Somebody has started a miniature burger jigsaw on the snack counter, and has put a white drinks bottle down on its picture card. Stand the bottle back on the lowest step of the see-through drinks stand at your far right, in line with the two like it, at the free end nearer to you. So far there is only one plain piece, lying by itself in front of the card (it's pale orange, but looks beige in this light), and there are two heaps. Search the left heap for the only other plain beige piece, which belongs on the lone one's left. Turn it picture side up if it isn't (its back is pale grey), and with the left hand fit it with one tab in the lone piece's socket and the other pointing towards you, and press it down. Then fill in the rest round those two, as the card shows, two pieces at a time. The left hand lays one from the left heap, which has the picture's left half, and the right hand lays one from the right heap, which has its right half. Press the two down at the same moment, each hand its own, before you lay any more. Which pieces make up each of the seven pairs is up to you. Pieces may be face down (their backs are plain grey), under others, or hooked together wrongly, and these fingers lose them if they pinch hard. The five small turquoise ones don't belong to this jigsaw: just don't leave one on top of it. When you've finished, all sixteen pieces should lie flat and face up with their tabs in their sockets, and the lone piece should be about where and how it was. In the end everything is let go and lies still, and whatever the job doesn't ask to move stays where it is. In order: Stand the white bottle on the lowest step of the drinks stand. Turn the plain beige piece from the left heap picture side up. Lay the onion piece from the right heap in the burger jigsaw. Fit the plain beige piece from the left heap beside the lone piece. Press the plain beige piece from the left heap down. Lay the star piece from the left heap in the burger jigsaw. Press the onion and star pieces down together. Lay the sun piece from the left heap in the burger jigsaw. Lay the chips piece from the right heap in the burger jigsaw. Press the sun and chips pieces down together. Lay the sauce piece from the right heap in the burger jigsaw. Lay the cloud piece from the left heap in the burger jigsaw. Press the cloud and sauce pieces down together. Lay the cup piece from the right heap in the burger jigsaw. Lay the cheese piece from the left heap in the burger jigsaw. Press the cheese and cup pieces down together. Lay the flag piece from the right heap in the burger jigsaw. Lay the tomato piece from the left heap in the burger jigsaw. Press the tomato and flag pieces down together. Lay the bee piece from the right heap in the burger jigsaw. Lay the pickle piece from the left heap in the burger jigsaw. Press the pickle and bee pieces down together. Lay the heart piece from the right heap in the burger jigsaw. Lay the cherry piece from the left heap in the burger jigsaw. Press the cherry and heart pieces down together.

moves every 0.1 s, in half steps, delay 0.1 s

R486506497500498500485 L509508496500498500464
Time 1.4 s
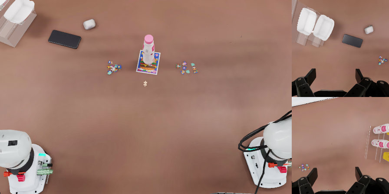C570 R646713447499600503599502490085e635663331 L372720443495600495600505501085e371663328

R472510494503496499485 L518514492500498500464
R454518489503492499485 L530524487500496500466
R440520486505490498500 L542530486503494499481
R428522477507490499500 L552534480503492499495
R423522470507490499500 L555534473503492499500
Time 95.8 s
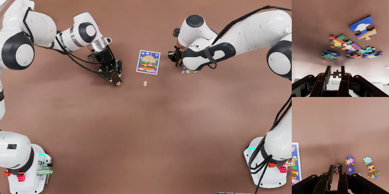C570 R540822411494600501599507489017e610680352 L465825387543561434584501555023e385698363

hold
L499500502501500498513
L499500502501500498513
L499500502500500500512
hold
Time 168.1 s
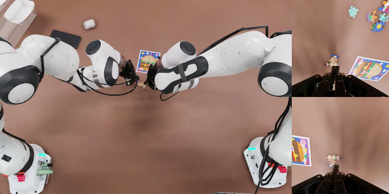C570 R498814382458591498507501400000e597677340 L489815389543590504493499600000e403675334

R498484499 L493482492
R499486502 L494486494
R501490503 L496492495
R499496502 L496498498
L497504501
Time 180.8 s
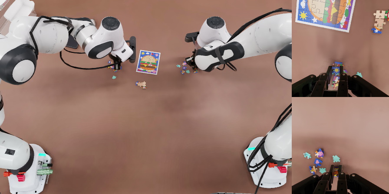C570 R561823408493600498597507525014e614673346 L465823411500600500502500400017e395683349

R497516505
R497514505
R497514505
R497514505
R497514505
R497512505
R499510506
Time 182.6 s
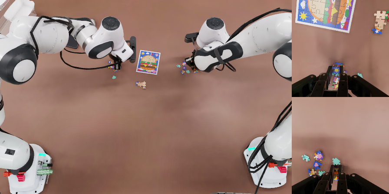C570 R560825409492600498597508525014e613675348 L465823411500600500502499400017e395683349

hold
R503498499
R503498499
R503498499500500500513
R503498499498500499513
R503498499498500499512
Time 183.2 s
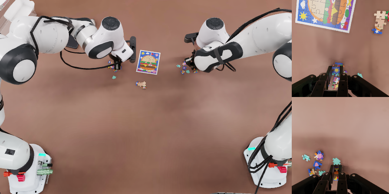C570 R560825409493600498596507525021e613675347 L465823411500600499502499400017e395683349

R504498497
hold
hold
hold
hold
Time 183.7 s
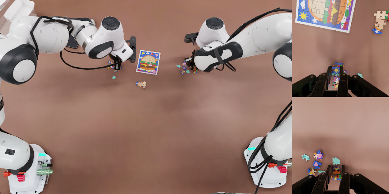C570 R560825409493600498597507525027e613675347 L465823411500600499502499400017e395683349

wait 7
R498492499
R499488497
R499482497
R499476497
R499478497
R500482496
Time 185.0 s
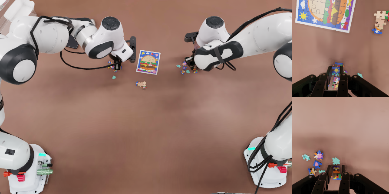C570 R560824409493600498597507525027e614674347 L465823411500600500502499400017e395683349

R500488496
R501492494
R499494493
R499494493
R501494494
R501494494
R503496495
R501498494
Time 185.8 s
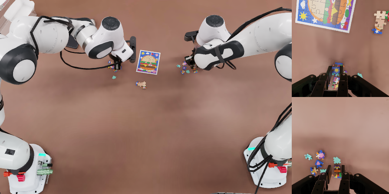C570 R560822409493600498596507526027e614674346 L465823411500600500502500400017e395683349

R501500494
R501500494
hold
hold
hold
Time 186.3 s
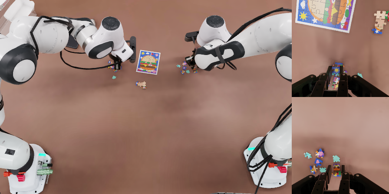C570 R561822408494600498596507525027e614673346 L465823411500600500502500400017e395683349

hold
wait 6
R498496504
R498492504
R497492505502498501509
R495492504502498501509
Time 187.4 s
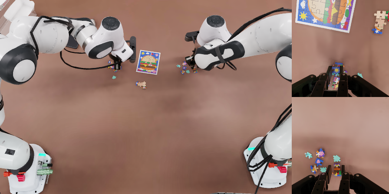C570 R561822408493600498596507525027e614673345 L465823411500600500502500400017e395683349

R498500504500498500496
R498508504500498500488
R499512502500500500489
R499516502
R498520504
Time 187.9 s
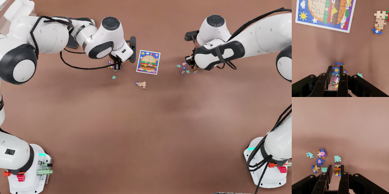C570 R560821409493600498596507526024e614673345 L465823411500600500502500400017e395683349

R498520504
R498518504
R497518505
R497518505
R497516505
R497516505
R497516505
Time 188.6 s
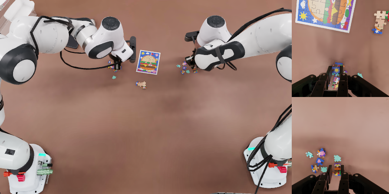C570 R560822408493600498596508526024e614673345 L465823411500600500502500400017e395683349

R499514506
R498508508
R498504508
R497498510
R498496508
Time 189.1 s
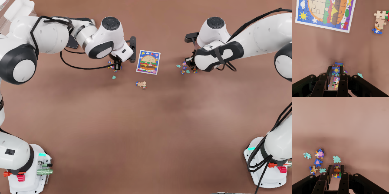C570 R560824408492600498596508526024e614674347 L465823411500600500502500400017e395683349

R500498504
hold
hold
hold
R502502496
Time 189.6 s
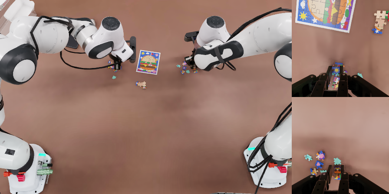C570 R560823409492600498596508526024e614674347 L465823411500600500502500400017e395683349

R501504498
R503506499
R503506499
R500506500
R500506500
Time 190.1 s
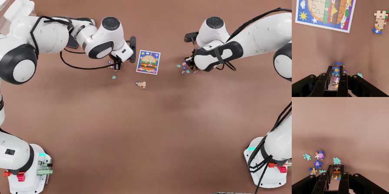C570 R560824409493600498596508527024e614674347 L465823411500600500502500400017e395683349

R499506502
R499506502
R499506502
R497504501
hold
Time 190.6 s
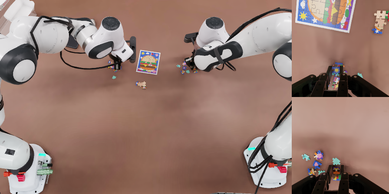C570 R560825409493600498596507527024e613675348 L465823411500600500502500400017e395683349

hold
hold
hold
hold
hold
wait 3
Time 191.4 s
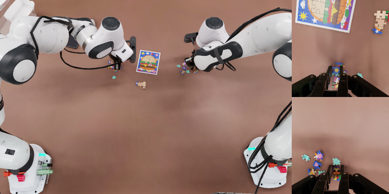C570 R560825409493600498596507526024e613675348 L465823411500600500502500400017e395683349

hold
R500502500500502500490
R500500500500502500490
R500500500500502500490
hold
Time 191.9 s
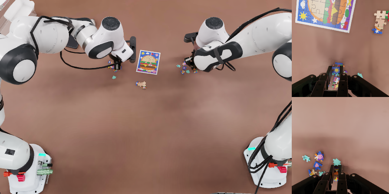C570 R560825409493600498596507525014e613675348 L465823411500600500502500400017e395683349

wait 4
R503496499
R503490499
R503484499
R503480499
R503480499
R503480499
R503480499
R503480499
R503480499
R504480497
R503482495
R503488495
R501494494
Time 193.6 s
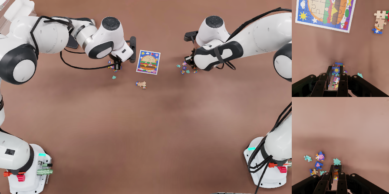C570 R560823410493600499597507525014e614674347 L465823411500600500502500400017e395683349

R499500493
R499504493
R499506493
R501504494
R499504497
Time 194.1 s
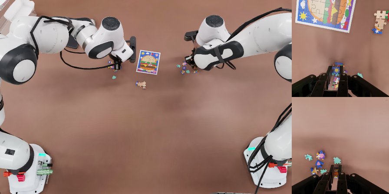C570 R560822409494600498597507525014e614674346 L465823411500600500502500400017e395683349

hold
hold
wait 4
R492496498502494501500 L499494497500496500500
R487492495500492500500 L497490494500490500500
R484492492500478500500 L495488493500472500500
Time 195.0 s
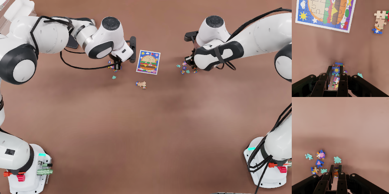C570 R560822409493600498597507525014e614674346 L465823411500600500503500400017e395683349

R484492492500466500500 L494490490500456500500
R484492492500456500500 L492492485497442501500
R483492493499448497500 L494492481498432499500
R481492492499442497500 L495492475496422498500
R478492490500438496500 L495492472497416496500
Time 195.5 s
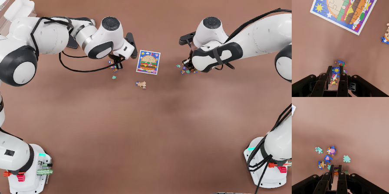C570 R555822406491600497588509546014e614673346 L464822411498600501532502405017e396681347

R471494491501434494500 L494492469496410495500
R469496490501430494500 L490494468496406495500
R461498488501426494500 L488494464496402495500
R456500488501424494500 L486494463497400496500
R449504489501424494500 L485496460497396496500
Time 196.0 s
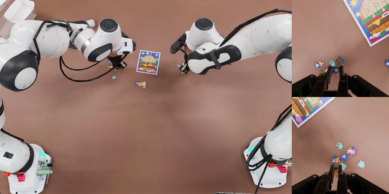C570 R549819401493600494561509578014e613673345 L462821408499600501578502437017e398679343

R443508488500422496500 L484496458497394496500
R438512485500422496500 L483496455497394496500
R433514485500420496500 L483496455497392496500
R430514483501420494500 L483496455497392496500
R428514482501420494500 L483496455498392495500
